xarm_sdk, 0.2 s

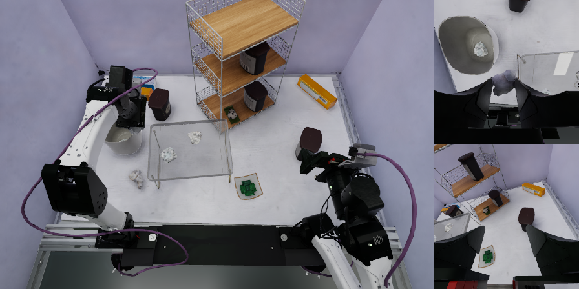R 182 -292 287, 100 2 -9, -1 -96 -26, 91. L 342 284 200, 44 5 -90, -1 -100 -6, 42. Camera -156 -10 940, 49 2 -87, 0 -100 -2
right.set_servo_cartesian([181.7, -292.5, 286.5, -109.5, -73.7, -70.3])
right.set_gripper_position(850)
left.set_servo_cartesian([342.2, 284.2, 200.0, -176.2, -26.1, -2.5])
left.set_gripper_position(390)

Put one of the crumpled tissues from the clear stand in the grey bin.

right.set_servo_cartesian([181.7, -292.5, 286.6, -109.2, -73.7, -70.6])
left.set_servo_cartesian([366.0, 319.0, 196.9, -176.1, -29.1, -3.6])
left.set_gripper_position(334)
